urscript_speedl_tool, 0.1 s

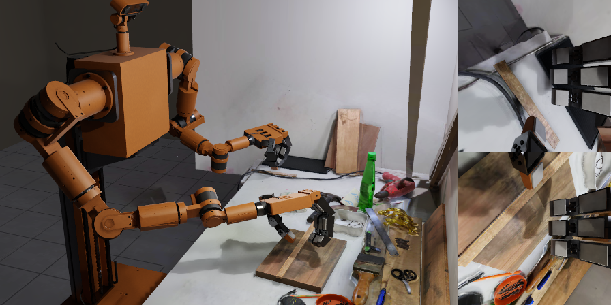R 223 799 1412, 6 98 -17, -79 16 60, 44, tips -132 -52 133, -142 -102 131, -120 -130 129, -98 -156 116. L 199 820 2097, -6 100 -2, 11 3 99, 44, tips -133 60 129, -138 110 127, -113 137 127, -89 162 116. Base. Camera 861, 0 34 94, 100 0 0

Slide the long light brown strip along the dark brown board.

speedl(in_tool([0.001, -0.011, 0.039, -0.06, 0.00, 0.05]), a=5) # right
rq_move(160) # right
set_thumb([0.000, 0.000, 0.000]) # right
set_index([0.000, 0.000, 0.000]) # right
set_middle([0.000, 0.000, 0.000]) # right
set_ring([0.000, 0.000, 0.000]) # right
speedl(in_tool([0.028, -0.010, -0.001, -0.06, 0.23, 0.02]), a=5) # left
rq_move(165) # left
set_thumb([0.000, 0.000, 0.000]) # left
set_index([0.000, 0.000, 0.000]) # left
set_middle([0.000, 0.000, 0.000]) # left
set_ring([0.000, 0.000, 0.000]) # left
set_base([0.000, 0.000, 0.00])
